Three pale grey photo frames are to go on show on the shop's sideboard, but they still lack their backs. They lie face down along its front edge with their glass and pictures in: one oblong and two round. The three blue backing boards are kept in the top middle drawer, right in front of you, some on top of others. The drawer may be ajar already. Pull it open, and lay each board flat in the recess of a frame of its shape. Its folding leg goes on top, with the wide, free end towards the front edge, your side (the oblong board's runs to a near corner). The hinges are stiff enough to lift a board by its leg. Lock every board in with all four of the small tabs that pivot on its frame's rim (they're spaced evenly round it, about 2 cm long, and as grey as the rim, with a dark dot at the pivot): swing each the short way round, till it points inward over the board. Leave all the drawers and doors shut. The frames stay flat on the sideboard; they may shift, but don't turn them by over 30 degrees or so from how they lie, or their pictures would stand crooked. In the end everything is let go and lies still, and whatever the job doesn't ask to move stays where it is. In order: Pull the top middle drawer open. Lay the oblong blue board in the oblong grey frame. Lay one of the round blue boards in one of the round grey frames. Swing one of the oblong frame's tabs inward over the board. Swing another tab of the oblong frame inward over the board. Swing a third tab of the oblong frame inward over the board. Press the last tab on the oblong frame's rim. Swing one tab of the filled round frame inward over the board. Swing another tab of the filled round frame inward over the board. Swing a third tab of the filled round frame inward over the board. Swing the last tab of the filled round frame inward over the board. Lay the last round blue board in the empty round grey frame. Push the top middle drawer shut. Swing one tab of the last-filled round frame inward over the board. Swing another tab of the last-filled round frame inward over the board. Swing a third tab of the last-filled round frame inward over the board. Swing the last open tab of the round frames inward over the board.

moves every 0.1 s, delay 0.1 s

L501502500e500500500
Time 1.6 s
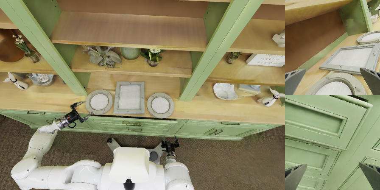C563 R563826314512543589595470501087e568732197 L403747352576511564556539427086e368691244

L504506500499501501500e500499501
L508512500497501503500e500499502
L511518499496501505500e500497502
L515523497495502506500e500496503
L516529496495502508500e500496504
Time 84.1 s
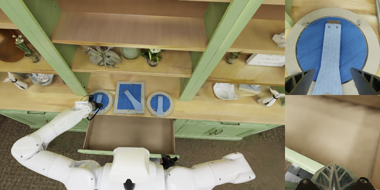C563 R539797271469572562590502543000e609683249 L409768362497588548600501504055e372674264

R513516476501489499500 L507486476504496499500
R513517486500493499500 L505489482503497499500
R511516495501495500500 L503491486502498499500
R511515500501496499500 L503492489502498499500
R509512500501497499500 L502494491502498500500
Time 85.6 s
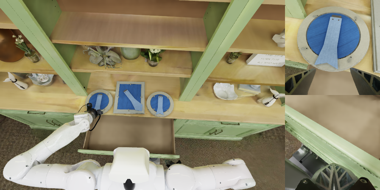C563 R546810264457571557580501560000e610686244 L412761348493584554599500512055e367681248

R502501500
R502501500
hold
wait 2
L489507505500501500460
L478515510501501500460
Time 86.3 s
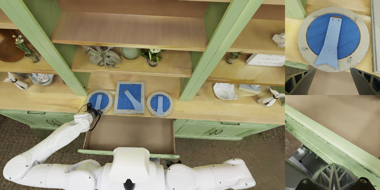C563 R547810264458571557580500560000e610686244 L411761349495583555599499511042e367681248

L469522510501499500460
L470525509501499500477
L471526509501499501493
L472528509
L482520505
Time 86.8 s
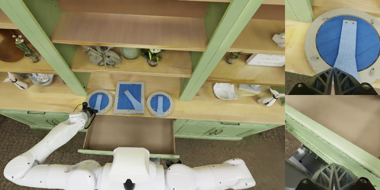C563 R547810264458571557580500560000e610686244 L398772356494582558599499511000e367682248

L481520505500499501500
L479524508
L481522504
L488514500
L493510499
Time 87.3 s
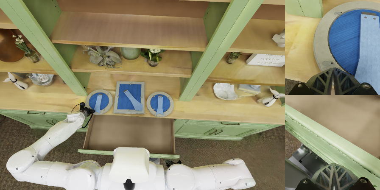C563 R547810264458571557580500560000e610686244 L391780360493581558599499512000e368681253

L491507500
L490503502
L490500505
L491500506
L494500508
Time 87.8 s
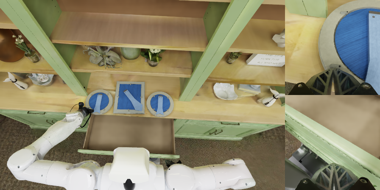C563 R547810264458571557580500560000e610686244 L387781361493581558599500512000e368680255

L496501508
L500501508
L501501509
L504501508
L506502506
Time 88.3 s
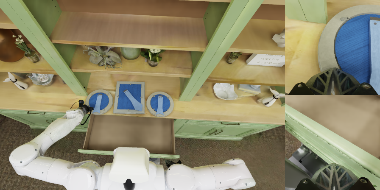C563 R547810264458571557580500560000e610686244 L388781366493581558599500512000e369679259

L508502503
L508502501
L506496500
L503490499
L499490515500496499500
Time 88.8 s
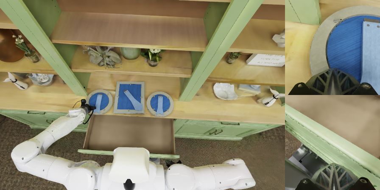C563 R547810264458571557580500560000e610686244 L391780367493582557599500512000e371677264

L498494530499492499500
L498495538498491500500
L499497526498494500500
L497500526498494500500
L495504530497491499500
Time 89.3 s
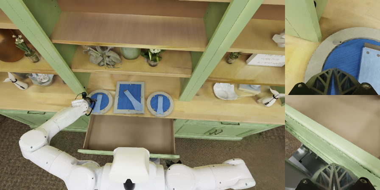C563 R547810264458571557580500560000e610686244 L391778380487583554597498526000e378675277

L498503537497490500500
L499502526498494500500
R500500514 L499504525497492500500e521511528
R500500528 L496508529495486499500
R499498525 L502505524498491499500
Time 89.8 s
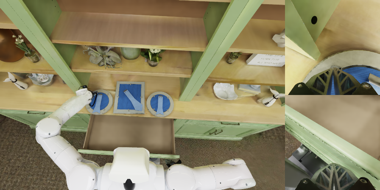C563 R548811268458571556581501559000e610686245 L390779395479587545590499544000e387677290

R498497525503502501500 L500505509
R498497535504504502500 L494508497
R498497544505505503500 L493508497
R498496532504502502500 L494505497
R498497530503502501500 L494502496
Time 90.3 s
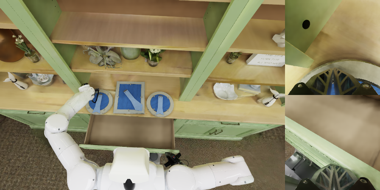C563 R548810282459568561583500556000e609686249 L390782397478587545589499545000e392679295

R500500532502504501500 L494501495
R498499539503504502500 L494500494
R499497527503502502500 L495500496
R499496531504502501500 L496500495
R500499533503504501500 L497500494
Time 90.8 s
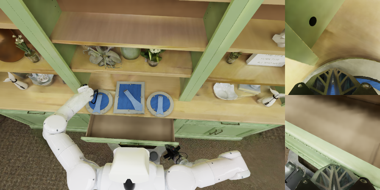C563 R549810295462566565587500550000e608687254 L389782395478587545589499545000e391679294

R499499539503504502500 L497500492
R499497529503502501500e498502504 L497500495
R500496530504502501500e499503503 L499500495
R500498532503504501500 L500500495
R499499537503504501500 L501500493
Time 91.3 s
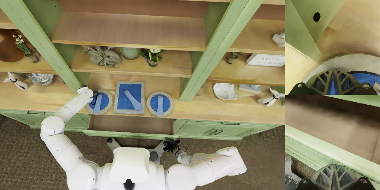C563 R550811309465563570590500544000e606689259 L389782393478587545589499545000e389679292

R499497528503502501500 L500500495
R499496530504502501500 L501501496
R500499533503504501500 L502501496
R498499538503504502500e495507509 L504501496
R499496529503502501500e498504502 L502501497
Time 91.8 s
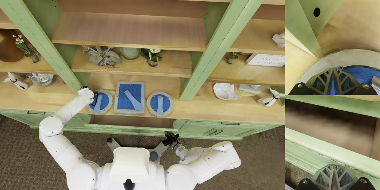C563 R550811324469560574592500539000e603691265 L390782391478586545589499545000e388678291

R500495530503503501500 L503500498
R500499532503504501500 L505500498
R498499535503503501500 L506500499
R499496528503502501500 L504501500
R500495524503502501500 L503498500
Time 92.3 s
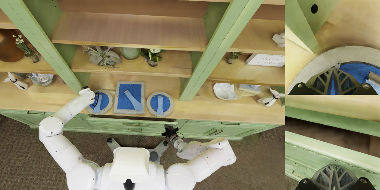C563 R551810339472556578594500534000e601694269 L392781391477587545589500545000e388678291

R500499520 L502496500
R499499519502502500500e498506502 L501496500
R500498518e499505500 L499497499
R500497515 L499497499
R500498512501501501500 L499497499
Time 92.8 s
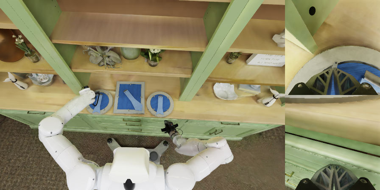C563 R551810346474555580595500531000e600696271 L393780391478586545589500545000e388677291

R500498510 L500498499
R500498510 L500499499
R500498509502501500500 L499498500
R500498510 L499498500
R500498508 L499498499
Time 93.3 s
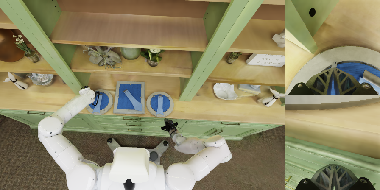C563 R552811349475554581595500530000e599697272 L393779391478587545589499545000e388677291

R500497506
R500497504
R500497504
R500497504
R500497504
R500497504
R500497504
R500497504
R500497504
R500497504
R500497504
R500497504
R500497504
R500495494 L514499502500498500500
R500493485 L529497504501496500500
R500494481 L536497506501498500500
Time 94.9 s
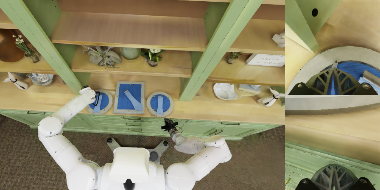C563 R552808349475552582596499529000e600696271 L397778391476586545587499549000e389677292

R499491475 L536500504500498501500
R499484473 L536501504501496501500
R499485475 L536502504501497500500
R499479479 L534503504501497500500
R499471482 L534504504501497501500
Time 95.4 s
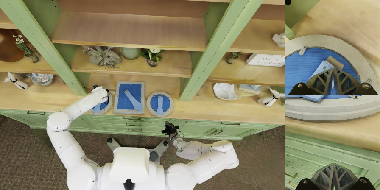C563 R551801338475553581595499530000e604691263 L413778392472585544584499555000e398678299

R499469485e516485460 L534504504501497501500
R498482491e509493474 L534506504501496501500
R498494496 L535507505501495501500e525515515
R498501496 L525506503e516513509
R498502496 L511507504
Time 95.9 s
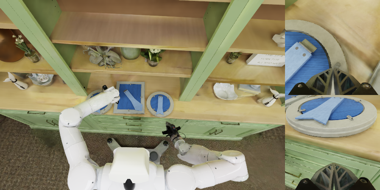C563 R551793336476552582596499529000e608686253 L429780393468584543580499559000e407681305

R498502496 L498507506
R498501496 L497505508
R498501497 L496502509
R500501498 L493500508
L492500506
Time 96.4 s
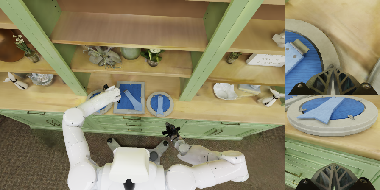C563 R551793335475553581596500529000e608686253 L427781397468584543580500560000e409683306

L490501502
L488502500
L489502496
L491502493
L494501492
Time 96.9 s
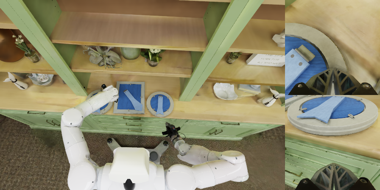C563 R551793335475553581596500529000e608686253 L423782396468584543580500560000e407683305

L495500491
L498494494
L498488497
L502489486
L505493472501500501500
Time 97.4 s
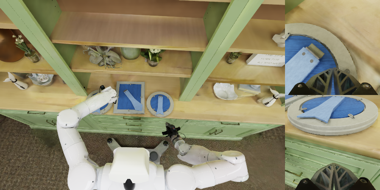C563 R551793335475553581596500530000e608686253 L422778391468584544580499560000e402681302

L505497472
L505499472501501501500e483501488
L505499468e482502486
L507502470
L506503471501500500500
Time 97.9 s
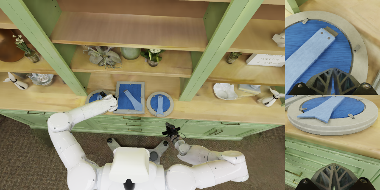C563 R551793335475553581596500530000e608686253 L424778376467583544580500560000e395680297

L505502469
L505504471501501501500
L505504472
L506506468501500501500
L504505478
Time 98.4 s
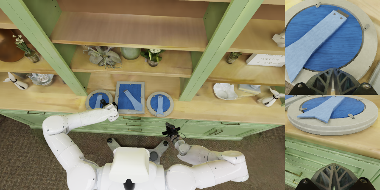C563 R551793335475553581596500530000e608686253 L426779361465581547580499560000e391680294

L500507490
L496508496
L494507493e499496499
L493502493e497494497
L490499496
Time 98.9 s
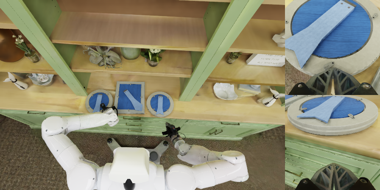C563 R551793335475553581596500530000e608686253 L424782357466581547580500560000e389679292

L490499499
L490499502
L491500504
L492500507
L492500509
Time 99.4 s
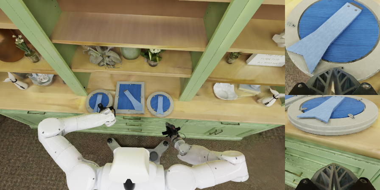C563 R551793335475553581596500530000e608686253 L420781358466582547580499560000e387678290

L496499510
L498499511
L500495509
L500491504
L507481496
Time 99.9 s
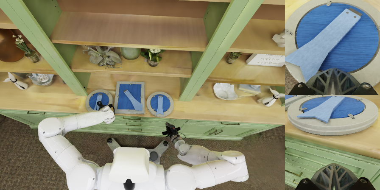C563 R551793335475553581596500530000e608686253 L419780361465581547580500560000e387677290

L513474489
L516474489
L510484494e503487501
L507487495e504487502
L506487495
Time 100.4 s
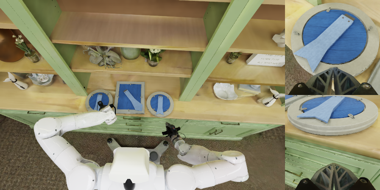C563 R551793335475553581596500530000e608686253 L423770356465582546580500560000e387673289

L507487495
L506489496
L506490498
L504493498e505487503
L504494498e506485503
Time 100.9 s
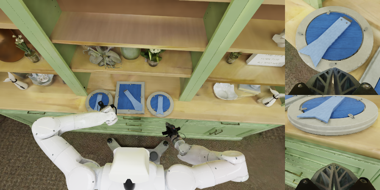C563 R551793335475553581596500530000e608686253 L426765354466582546580499560000e387669289

L502493499
L503494499
L503495498
L503497499e505490502
L502498500e505491503
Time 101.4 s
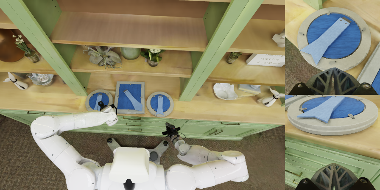C563 R551793335475553581596500530000e608686253 L427763353466582546580499560000e389665289

hold
hold
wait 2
R500500500500500500540 L499514505
R500500500500500500540 L497528509
R500500500500500500540 L494533509
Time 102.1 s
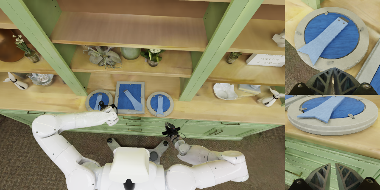C563 R551793335475553581596500530029e608686253 L427767355466581547580499560000e391665291

R500500500500500500540 L495534508
R500500500500500500540 L495535509
R500500500500500500530 L496528505
R500500500500500500514 L495516500
L495510497
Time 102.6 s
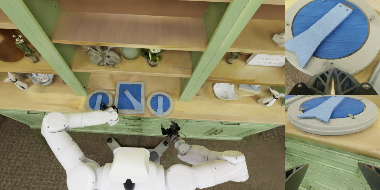C563 R551793335475553581596500530086e608686253 L426781358466581547580499560000e393671295

L492506496
L490502495
L488500498
L488500501
L489500505
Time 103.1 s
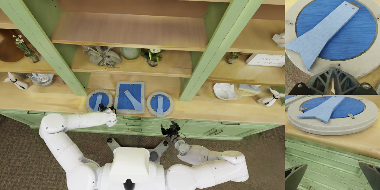C563 R551793335475553581596500530086e608686253 L422782357466581547580499560000e392672294

L490500508
L493500510
L496500511
L498495508
L499491504
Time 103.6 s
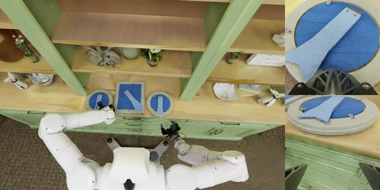C563 R551793335475553581596500530086e608686253 L419781361466581547580500560000e390672292

L485491500
L471493497
L463496495499499499500
L463498495e477506471
L462500495499499499500e478508471
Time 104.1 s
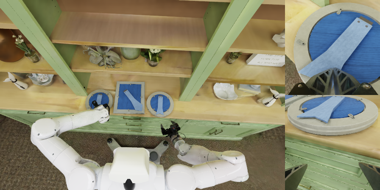C563 R551793335475553581596500530086e608686253 L407778361466582546581499559000e383671284

L464503494
L463504495499499499500
L462506495498499499500
L474504497
L486504499
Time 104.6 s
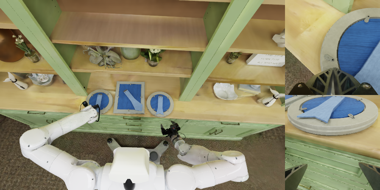C563 R551793335475553581596500530086e608686253 L391780359467584543580500560000e376673275

L493506501
L490505502
L490502503
L491500505
L491500506
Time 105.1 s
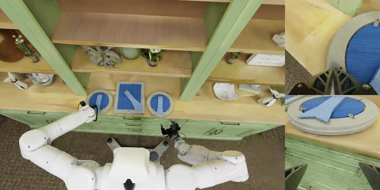C563 R551793335475553581596500530086e608686253 L388782361468584544580500560000e376674274

L494501508
L497501509
L501501509
L503501509
L506502507
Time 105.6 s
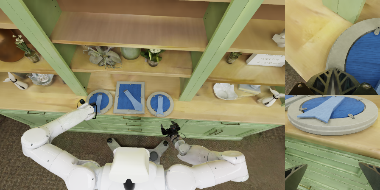C563 R551793335475553581596500530086e608686253 L387782365467584544580500560000e377673277

L507502506
L509502503
L509502501
L506502499
L503500499
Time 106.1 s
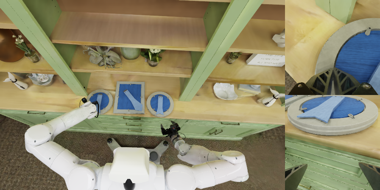C563 R551793335475553581596500530086e608686253 L391782367467584544580500560000e379673280

L501496499
L501494500
L501493500
L500495500e497502495
L500497500e497503496
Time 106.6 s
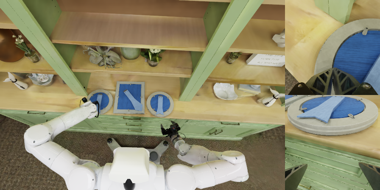C563 R551793335475553581596500530086e608686253 L391779367467584544580500560000e379673279

hold
L499501498
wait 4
L497499514499498499500
L495497529499495499500
L495493535500495499500
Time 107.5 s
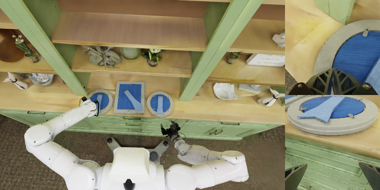C563 R551793335475553581596500530086e608686253 L390779372467585541578500563000e381674282

L497497534500495499500
L494501536499494499500
L496502533499495499500
L495503533500494499500
L495507534499493499500
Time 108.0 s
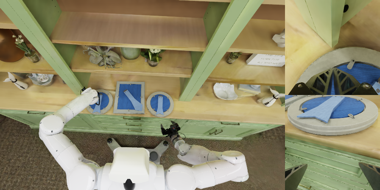C563 R551793335475553581596500530086e608686253 L388779388465586536571499570000e391676294

L498504524499495499500e519520517
L502505508e504515504
L502509497
L502506494
L505501495
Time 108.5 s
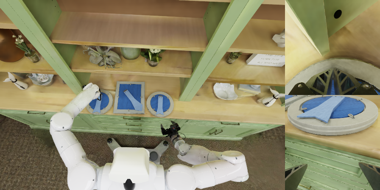C563 R551793335475553581596500530086e608686253 L388782393464587534568499573000e397682298

L508501494
L508501496
L509501498
L508500500e499506499
L508494500e497504498
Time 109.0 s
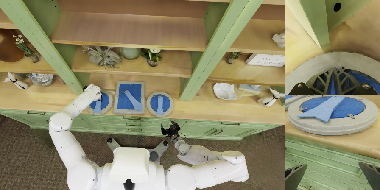C563 R551793335475553581596500530086e608686253 L391782391464587534568500573000e396681298

L505490500
L515490503501498501500
L530492506502496501500
L537496506501498500500
L535498505501497501500
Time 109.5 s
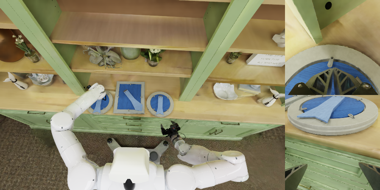C563 R551793335475553581596500530086e608686253 L401778391462586534565499576000e399683300

L535499504501496501500
L535500505500497500500e519511511
L533501505500497501500e521513511
L535504505501495501500
L535504505501497500500
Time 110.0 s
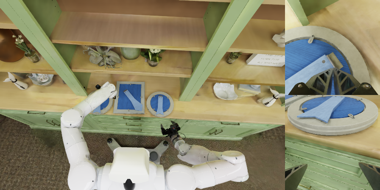C563 R551793335475553581596500530086e608686253 L417779392457585531559500581000e410686306

L534505505501496500500
L533506505501494501500
L526505503501497501500
L511505504
L498506505
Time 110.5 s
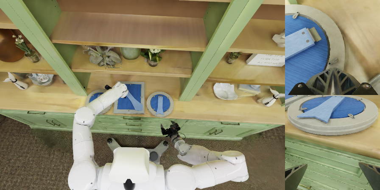C563 R551793335475553581596500530086e608686253 L429781394455584530555499584000e422689310

L496504508
L495501509
L493500507
L492500504
L491501501
